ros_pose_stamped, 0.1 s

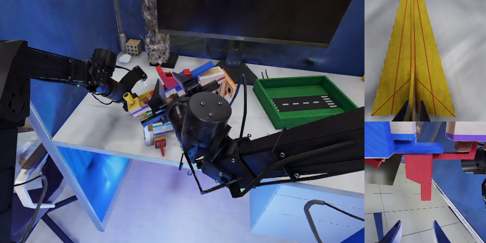R 352 31 256, 94 32 9, -26 88 -40, 33. L 535 143 33, 45 -48 -75, -81 -58 -11, 11. Camera -57 8 536, 71 -2 -71, 0 -100 3
right_pose: {position: {x: 0.3515, y: 0.0311, z: 0.2559}, orientation: {x: -0.246, y: 0.629, z: -0.032, w: 0.737}}
right_gripper: {position: 0.0326}
left_pose: {position: {x: 0.5354, y: 0.1429, z: 0.0329}, orientation: {x: 0.824, y: -0.444, z: 0.333, w: 0.114}}
left_gripper: {position: 0.0114}

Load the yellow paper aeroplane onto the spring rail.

right_pose: {position: {x: 0.3517, y: 0.0311, z: 0.2558}, orientation: {x: -0.246, y: 0.630, z: -0.032, w: 0.736}}
right_gripper: {position: 0.0341}
left_pose: {position: {x: 0.5408, y: 0.1394, z: 0.0280}, orientation: {x: 0.825, y: -0.442, z: 0.333, w: 0.109}}
left_gripper: {position: 0.0109}
